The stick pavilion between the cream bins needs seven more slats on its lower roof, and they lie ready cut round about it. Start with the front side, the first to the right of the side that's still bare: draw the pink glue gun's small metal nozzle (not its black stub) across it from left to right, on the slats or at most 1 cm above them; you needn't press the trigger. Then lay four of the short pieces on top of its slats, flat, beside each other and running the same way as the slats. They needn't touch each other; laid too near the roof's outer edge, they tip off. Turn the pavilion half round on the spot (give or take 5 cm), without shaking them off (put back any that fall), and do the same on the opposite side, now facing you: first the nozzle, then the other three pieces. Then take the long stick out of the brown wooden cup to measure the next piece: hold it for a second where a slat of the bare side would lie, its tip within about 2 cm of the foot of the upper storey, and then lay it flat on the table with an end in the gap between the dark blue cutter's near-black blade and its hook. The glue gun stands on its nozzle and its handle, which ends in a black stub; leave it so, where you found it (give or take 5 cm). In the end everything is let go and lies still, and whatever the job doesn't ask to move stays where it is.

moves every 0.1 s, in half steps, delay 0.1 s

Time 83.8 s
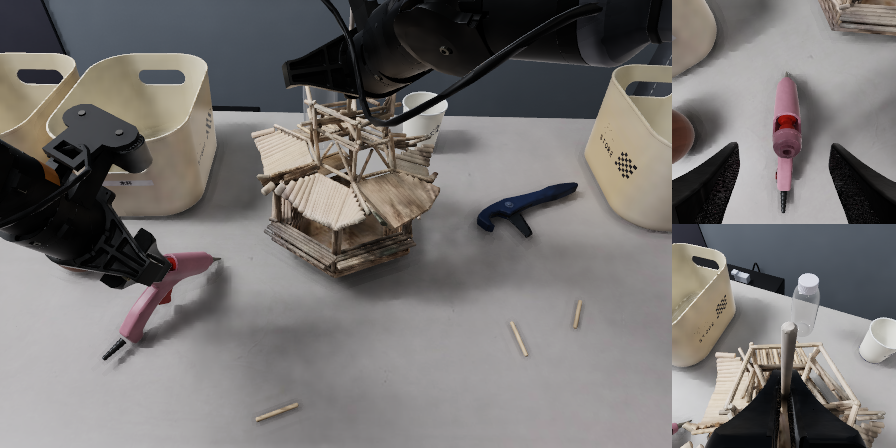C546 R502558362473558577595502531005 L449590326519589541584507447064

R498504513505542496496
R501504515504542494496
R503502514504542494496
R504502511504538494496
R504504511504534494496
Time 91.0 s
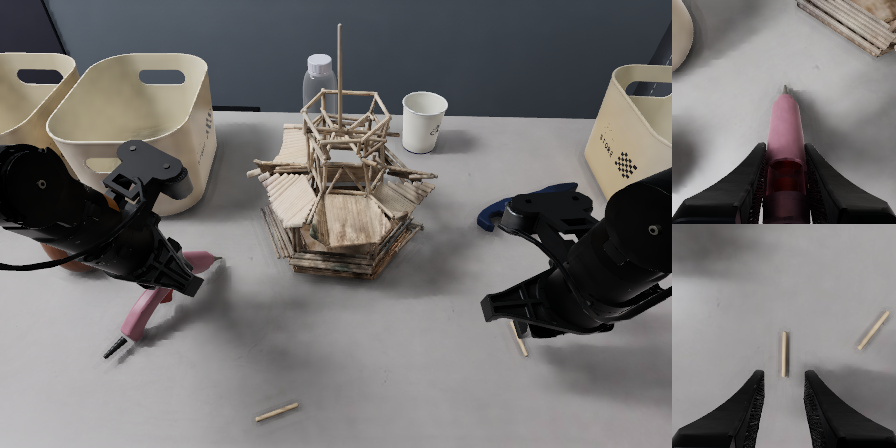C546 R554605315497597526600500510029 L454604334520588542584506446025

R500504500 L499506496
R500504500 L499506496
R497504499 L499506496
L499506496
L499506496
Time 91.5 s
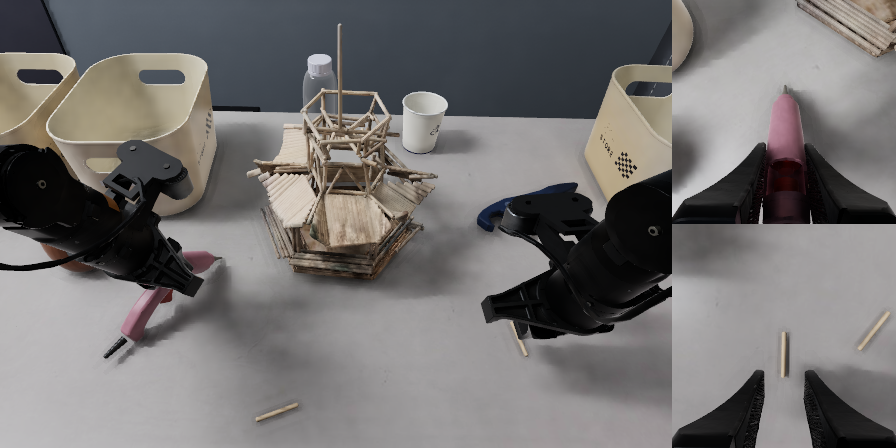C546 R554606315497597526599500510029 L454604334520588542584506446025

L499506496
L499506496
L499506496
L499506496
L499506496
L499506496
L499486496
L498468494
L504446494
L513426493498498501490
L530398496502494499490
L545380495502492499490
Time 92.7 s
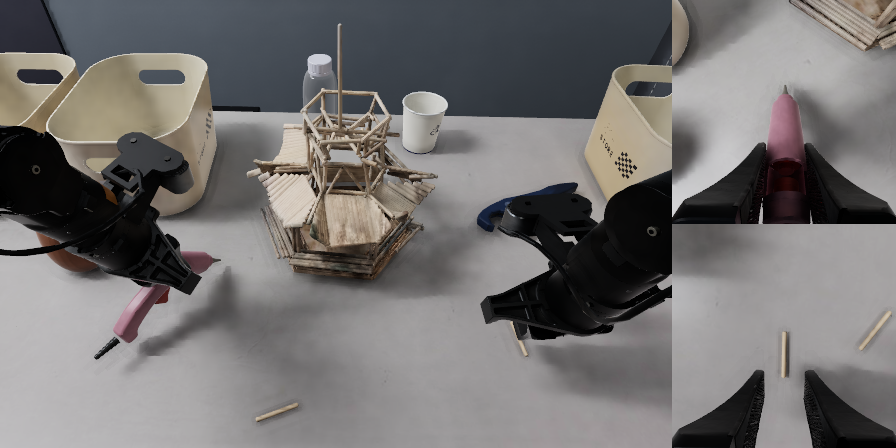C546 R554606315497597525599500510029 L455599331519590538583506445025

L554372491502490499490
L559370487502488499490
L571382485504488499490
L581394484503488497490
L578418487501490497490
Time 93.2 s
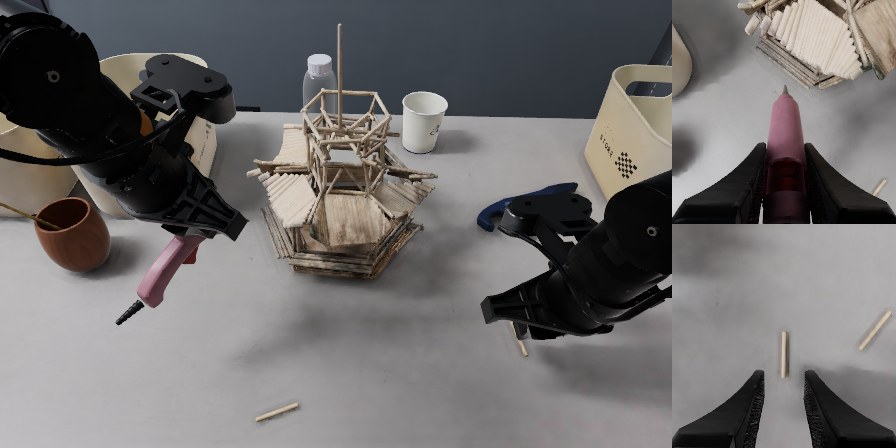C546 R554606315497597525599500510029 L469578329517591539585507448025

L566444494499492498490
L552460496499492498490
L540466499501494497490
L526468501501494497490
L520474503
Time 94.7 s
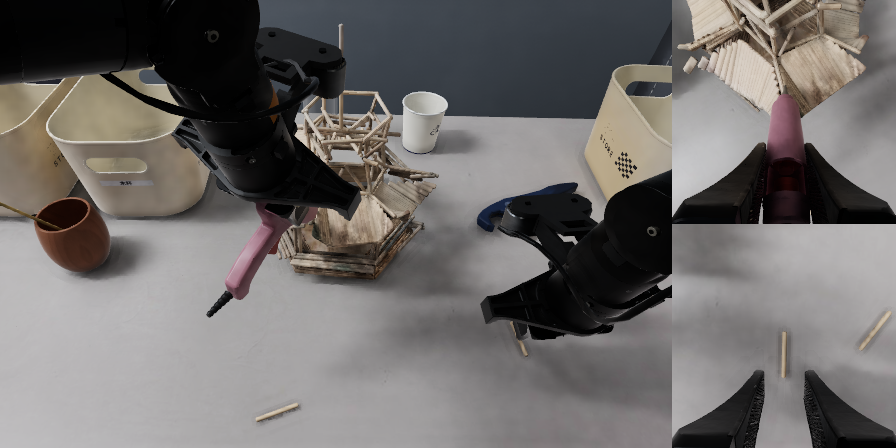C546 R554606315497597525599500510029 L488574328514592536587506451025

L499476504
L499476503
L499478503
L498484501
L498488501
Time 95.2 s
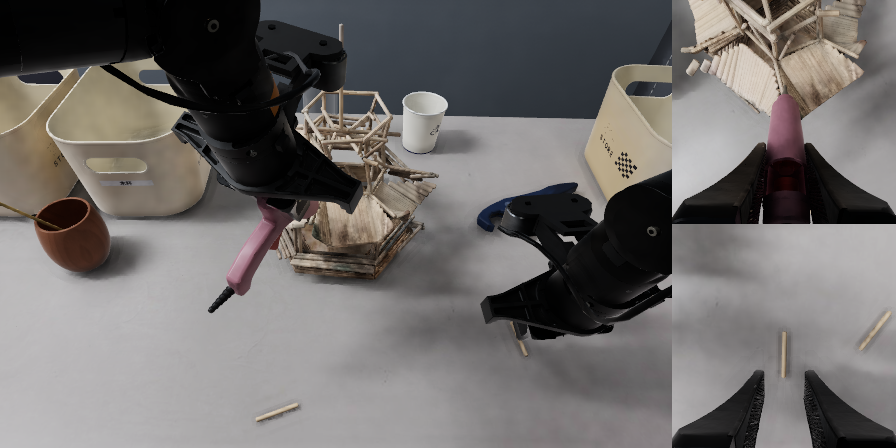C546 R554606315497597525599500510029 L489573328514592536587506451025

L498492501
L498494501
L500496500
hold
hold
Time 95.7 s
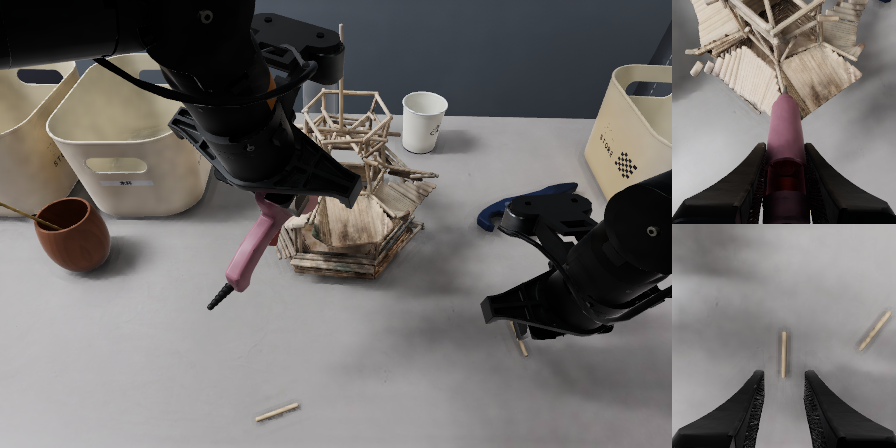C546 R554606315497597525599500510029 L489572328514592537588506452025

hold
L500510500
L499522498
L506524498
L512522498
L517518500
L518522502
L524520502
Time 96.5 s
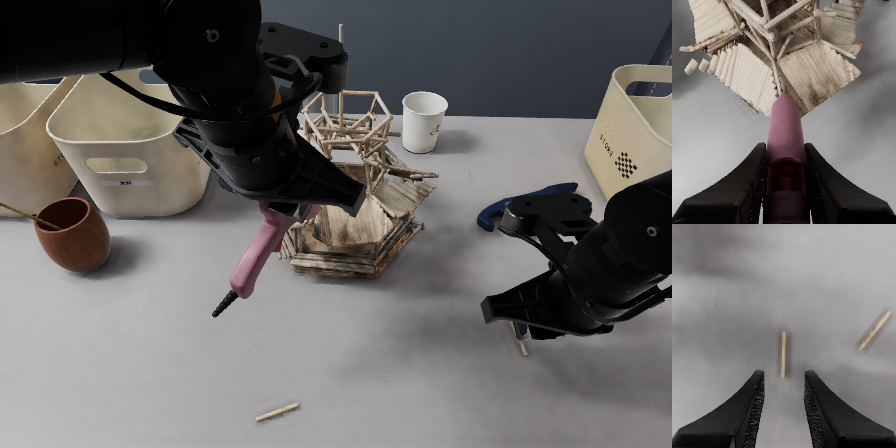C546 R554606315497597525599500510029 L490573327514592537588506452025

L529518503
L535512502
L537508504
L537506504
L535506502
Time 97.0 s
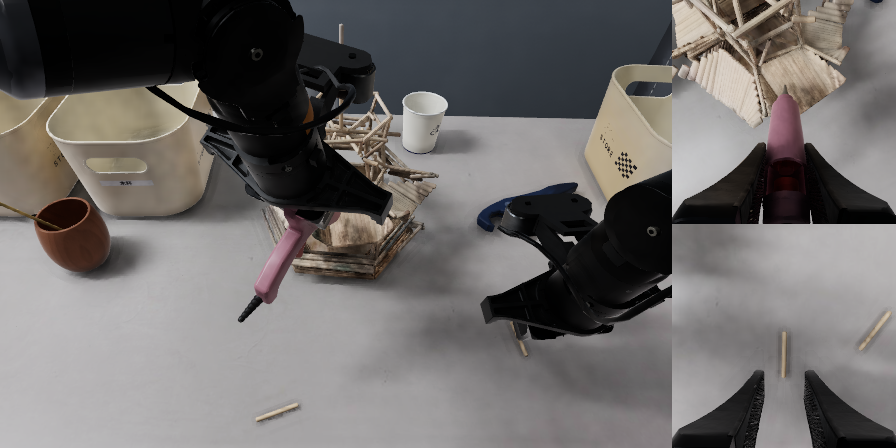C546 R554606315497597525599500510029 L495575327515592537588506452025

L534508501
L530510500
L521510499
L517506500
L517500500
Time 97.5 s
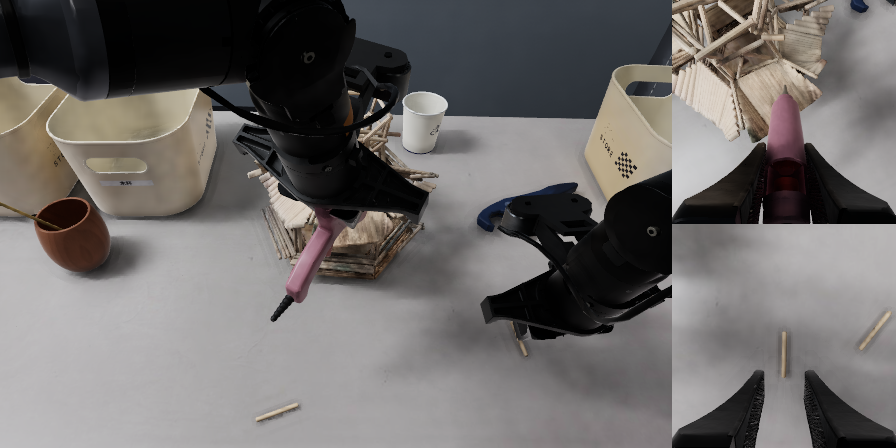C546 R554606315497597525599500510029 L502575327515591538587505452025

L519498500
L519496500
L513500500
L504506501
L500510500
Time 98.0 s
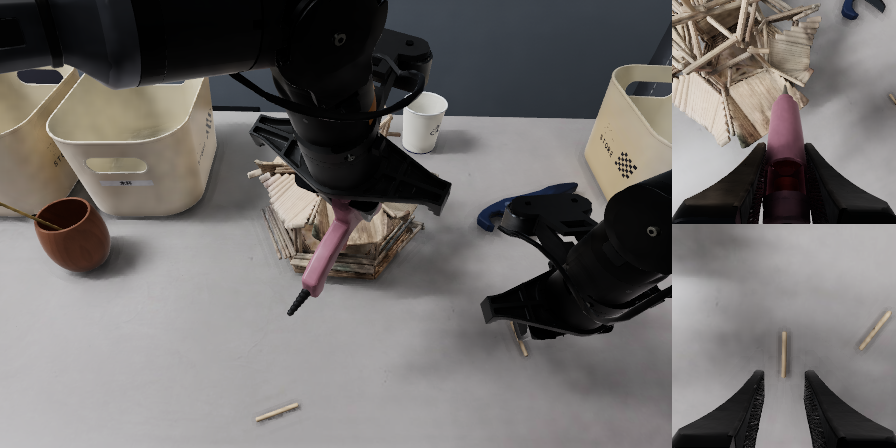C546 R554606315497597525599500510029 L505572327515591538588505452025

L500510500
L500510500
L500510500
L500508500
L500506500
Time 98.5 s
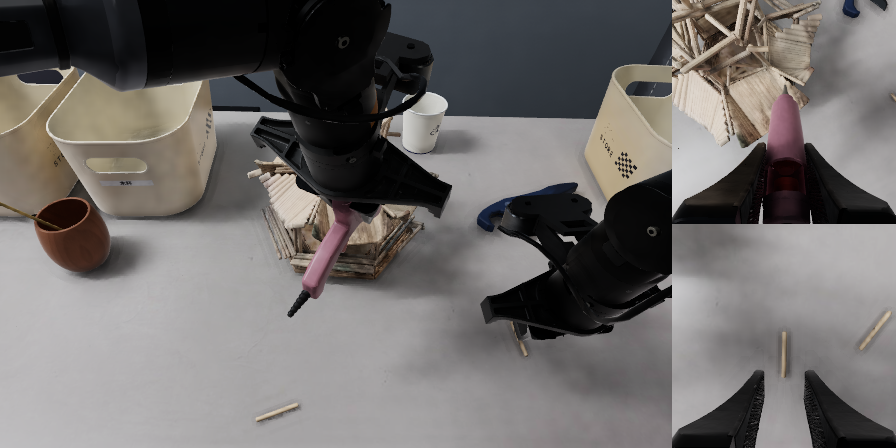C546 R554606315497597525599500510029 L505573327514592537588506452025

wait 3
L490484497500502500490
L483468493499504498490
L455466488501506497490
L434470481502506493490
L421480481502506493490
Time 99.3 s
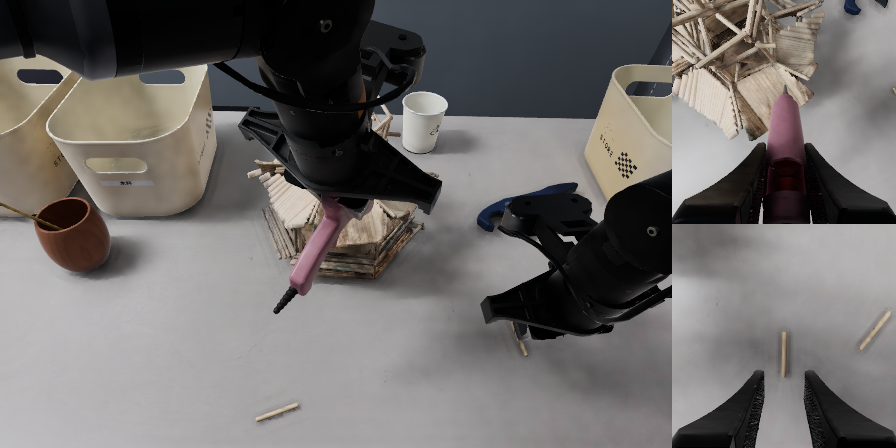C546 R554606315497597525599500510029 L501570326514592538587507451025

L421488492504504492490
L423488504507504491490
L419486510509504490490
L446488509506502494490
L448504510505502496490
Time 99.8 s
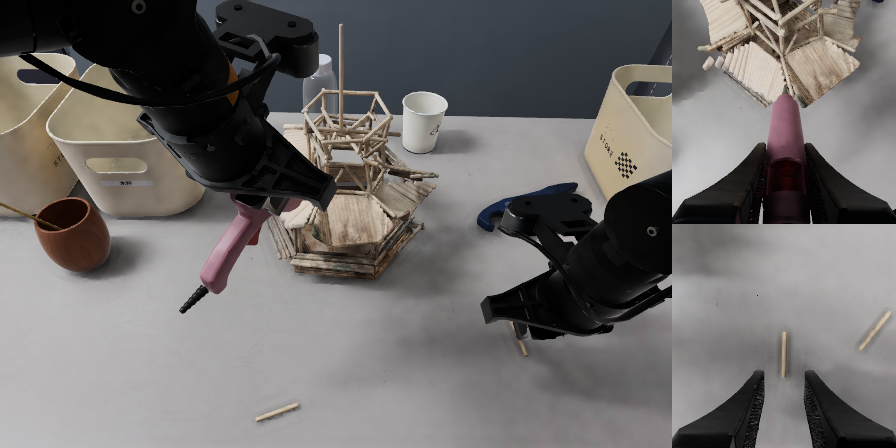C546 R554606315497597525599500510029 L483568325517590540586506449025

L445522513505502496490
L433534513505502496490
L452524513
L458530508504502494490
L457542509504504494490
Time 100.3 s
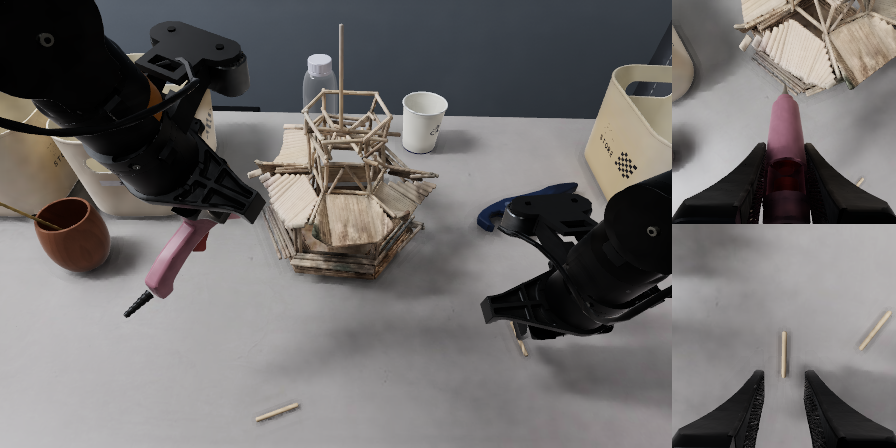C546 R554606315497597525599500510029 L471573327517590541586507450025

L450554507502504495490
L464540506
L469540513
L467546520505502496490
L459558527
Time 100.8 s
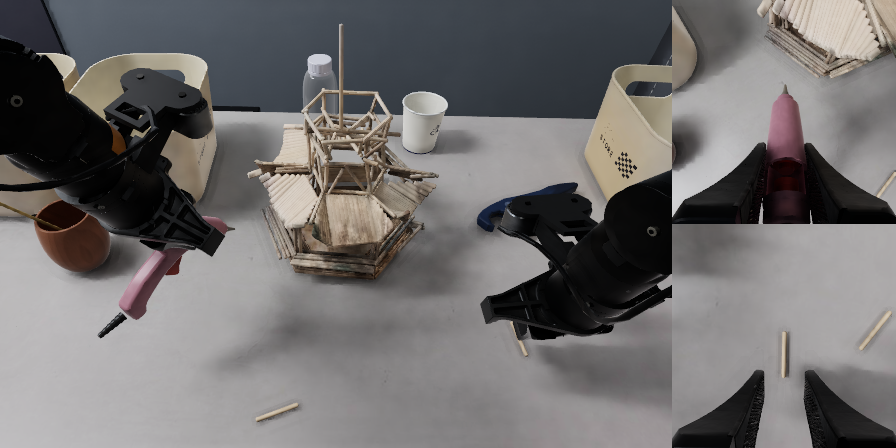C546 R554606315497597525599500510029 L462583328518590540585506448025

L471546521
L475548519501502497490
L480548520
L477550519
L482542515
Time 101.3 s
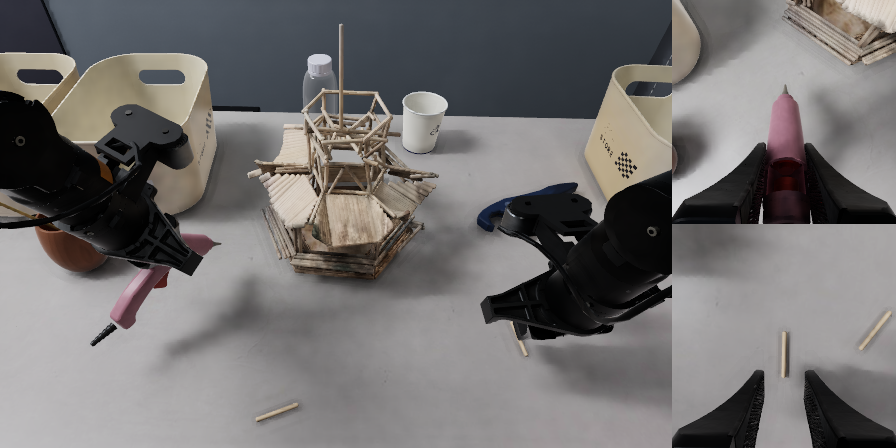C546 R554606315497597525599500510029 L455594331519590540584506446025

L489536512
L495530510
L496528508
L498524505
L497522503
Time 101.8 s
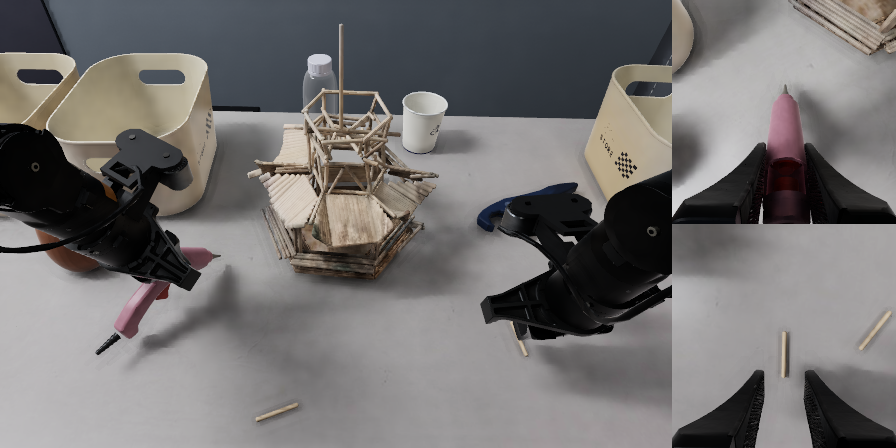C546 R554606315497597525599500510029 L454601332519590539583506445025

L497516503
L497514503
L497516503
L495518504502498499490
L495514504
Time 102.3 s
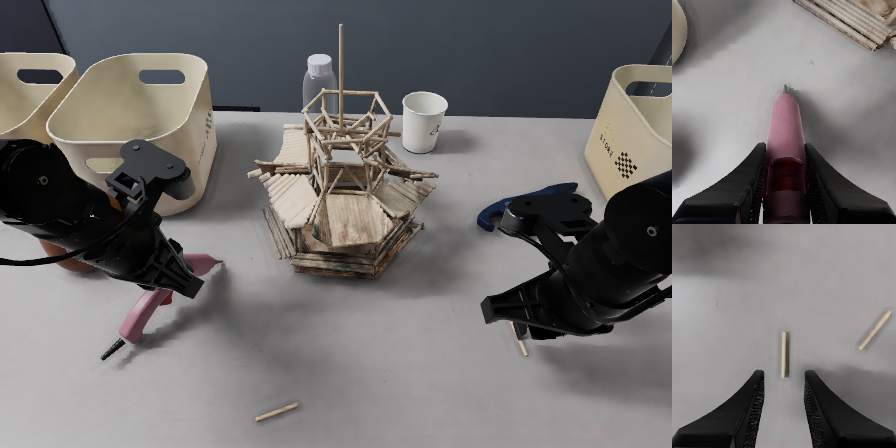C546 R554606315497597525599500510029 L454603333520589540583506445025

L496512499
L495512498499498498537
L494512496497498499537
L494510496497498499528
L495508498500496500508
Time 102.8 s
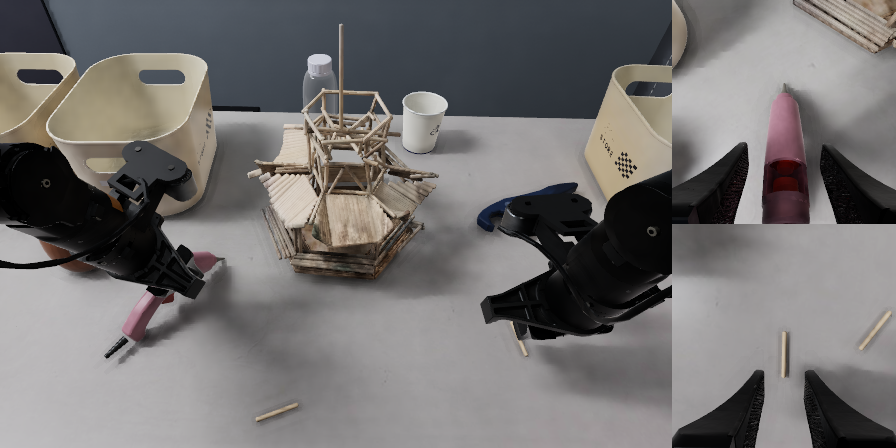C546 R554606315497597525599500510029 L454604333520589541583507445055

L495506498
L497504499
hold
hold
hold
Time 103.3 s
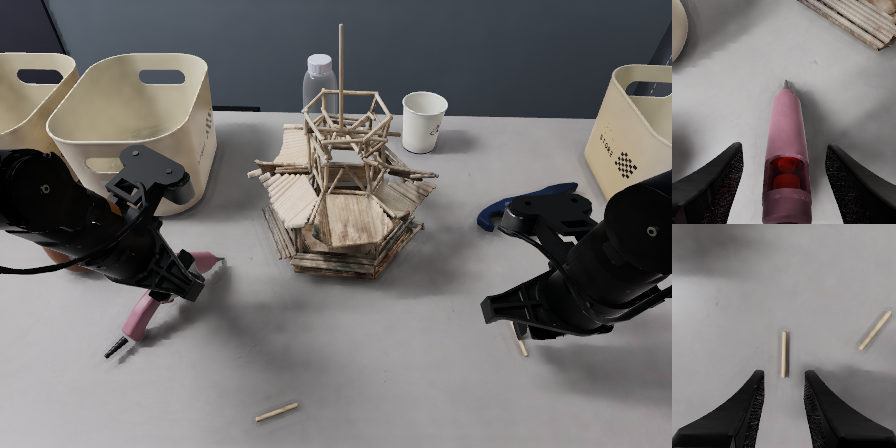C546 R554606315497597525599500510029 L454605333520589541584506446059

hold
hold
R500520506 L494478489
R498542511 L490454478
R498550513 L486432467
